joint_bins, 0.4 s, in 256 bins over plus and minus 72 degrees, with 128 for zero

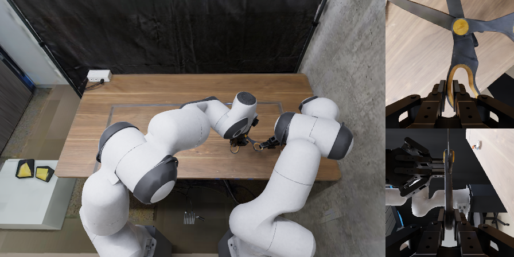R joints -22 48 -17 -97 45 56 -121, 403 -342 149, -35 94 -1, 0 0 -100, 10. L joints -49 19 1 -114 0 132 -47, 408 -197 166, 0 0 -100, -71 -71 0, 9. Camera -97 -27 1106, 53 2 -85, 1 -100 -2

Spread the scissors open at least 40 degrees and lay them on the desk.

128 128 128 128 128 128 128 0 129 128 127 128 127 128 128 1
